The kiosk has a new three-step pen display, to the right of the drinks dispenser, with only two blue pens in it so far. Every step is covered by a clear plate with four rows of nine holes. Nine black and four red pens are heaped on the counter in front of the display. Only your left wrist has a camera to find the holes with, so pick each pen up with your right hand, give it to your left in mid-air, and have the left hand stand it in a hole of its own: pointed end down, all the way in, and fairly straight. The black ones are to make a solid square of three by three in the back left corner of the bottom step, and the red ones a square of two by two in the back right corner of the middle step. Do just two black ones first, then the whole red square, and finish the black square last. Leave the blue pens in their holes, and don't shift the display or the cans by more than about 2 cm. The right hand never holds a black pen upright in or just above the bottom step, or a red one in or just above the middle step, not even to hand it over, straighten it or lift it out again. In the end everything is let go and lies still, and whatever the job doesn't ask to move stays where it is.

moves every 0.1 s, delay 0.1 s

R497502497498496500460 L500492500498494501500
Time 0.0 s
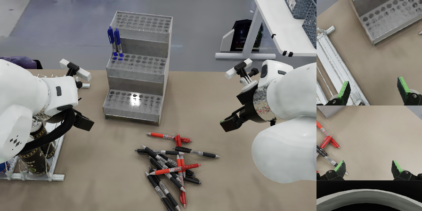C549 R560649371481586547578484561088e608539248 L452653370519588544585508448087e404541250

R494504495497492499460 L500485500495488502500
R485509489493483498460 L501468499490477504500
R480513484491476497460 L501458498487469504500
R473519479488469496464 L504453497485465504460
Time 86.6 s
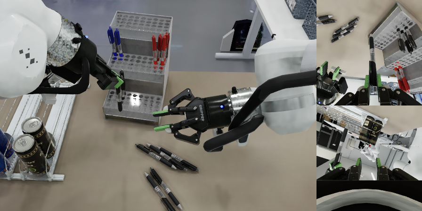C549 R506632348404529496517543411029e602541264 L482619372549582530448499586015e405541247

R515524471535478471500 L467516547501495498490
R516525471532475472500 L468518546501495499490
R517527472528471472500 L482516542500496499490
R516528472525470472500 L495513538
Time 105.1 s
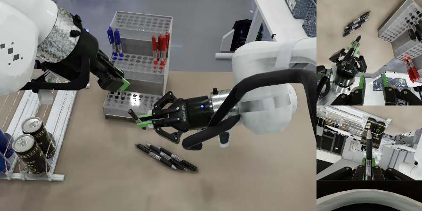C549 R495633354402519498506524403010e597543272 L489607359552581527454500589033e401542237

R494486511481503516491 L503496490
R496490504491501508491 L500501498
R498494501499500503491
R500498500
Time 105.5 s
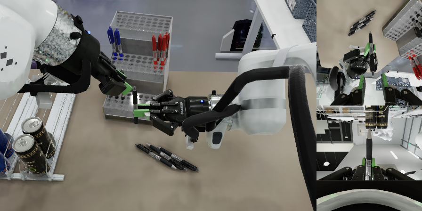C549 R493629357400499500500501400010e595546280 L491605355552581526455500589033e400543234

R500497500
R500497500
R500497500
R500497500
R500499500
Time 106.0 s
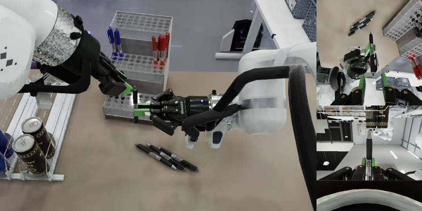C549 R493628358400499500500501400010e595546281 L491605354552581526455500589033e400543234

hold
hold
L502504501
L504507503501500501500
L509514507
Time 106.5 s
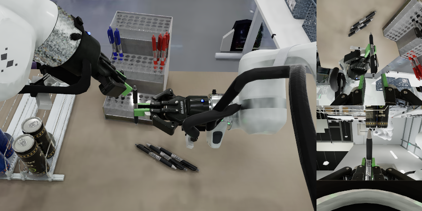C549 R493628358400499500500501400010e595546280 L491606354552582526455500589033e401542234

L513518509
L512517508
L510511505
L505505502501501499466
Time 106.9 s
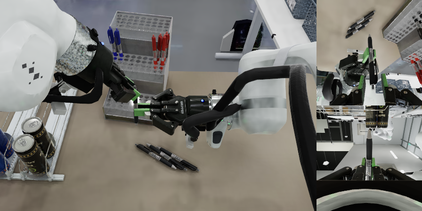C549 R493628358400499500500501400010e595546280 L495613357551582527454499589033e403542239

R499500500 L503503502500501499466
R499499500 L502501501500500500469
L502499501500500500480
R500498500500500500515 L503498500500500500484
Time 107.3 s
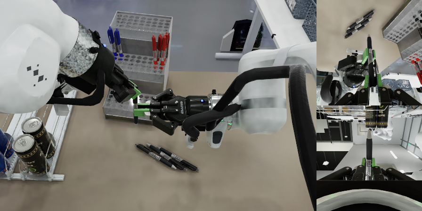C549 R493628358400499500500501400010e595546280 L495614358551582527455498589016e404541240

R500497500500500500515 L503497500500500499484
R507497500500500500515 L502497500500500499484
R513498500500500500505 L501498500
R523501497506499496500 L493502508499499500490
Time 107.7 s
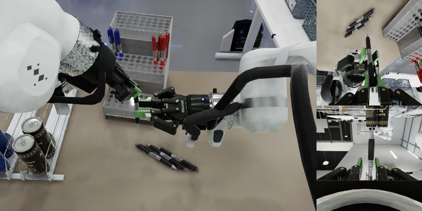C549 R494627358400499500500501400025e596545279 L496613358551581528455498589016e404541240

R526503495513499491500 L486507516499497500490
R523508492526496483500 L474515531500495499490
R518513488537494478500 L468521540501494499490
R515517488540489475479 L464525545500493499490
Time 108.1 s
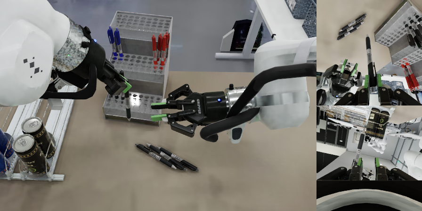C549 R504630356401517498507531405024e600543272 L487617367550581530449499586016e405541244

R515519486541486474479 L467523544500493499490
R516521489539481473483 L481518541501495498490
R516523488537478473493 L491517537500497499490
R517526488534473473500 L506513531
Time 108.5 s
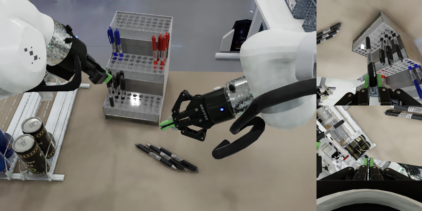C549 R510638351417555497548569446004e602540260 L475627384547581535441500581015e407541256

R517526488531470474500 L513510527
R517528489527467474500 L512506517
R517528490524466474497 L507504510
R517530490520464474497 L502500504
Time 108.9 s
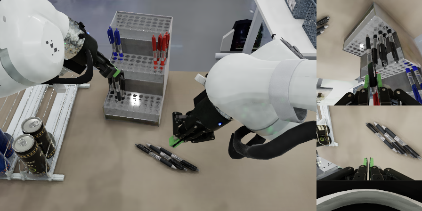C549 R517650346446584496584554511004e601540257 L479631393547581535441500581015e411543266

R517531491517463474500 L501500502
R516532492512462475500
R515532493509462475500
R512529496505471481500
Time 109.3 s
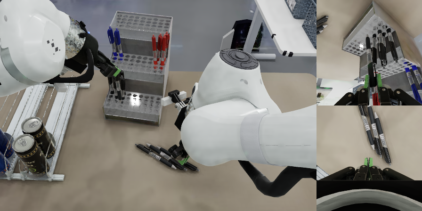C549 R525664341484599497572514568001e597541261 L479631393547581535441500581015e411543267

R509525498503480486500
R505515499501490493500
R501508500
hold
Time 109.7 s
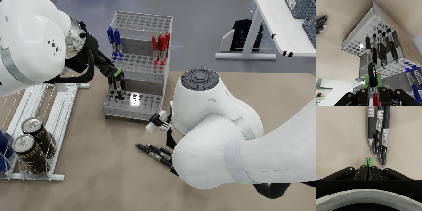C549 R528673340502600498554500584001e594542268 L479631394547581535441500581015e411543267

hold
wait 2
R500502500 L500500502501500500490
R500503500 L501501503502500501490
R499505500 L501502504502500501490
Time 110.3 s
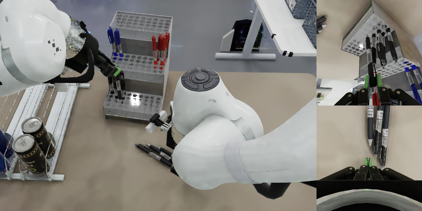C549 R528674340502600498554500584001e594543268 L479631394547581536441499581015e411543267

R499507500 L501503504502500502490
R500506500 L501502503
R500505500 L502503501
R500505500 L501504500501499500490
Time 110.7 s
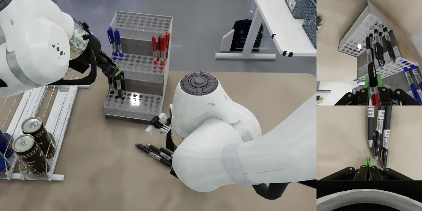C549 R528676340502600498554500584001e593543270 L479632396546581537441496581015e412543268

R500506500 L500505500
R500506500 L501506499
R500505501 L500506500
R499504501 L500506500
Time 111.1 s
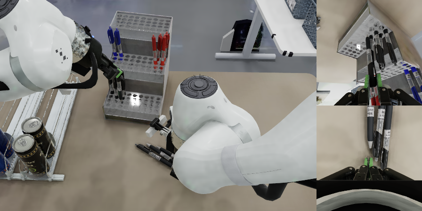C549 R528678340502600498554500584001e592543271 L480634396545581539440495580015e412544269

R499503502500500500517 L500506499
R499501503500500500517 L501506499
R499500503500500500514 L501506500
R498501504 L501506500
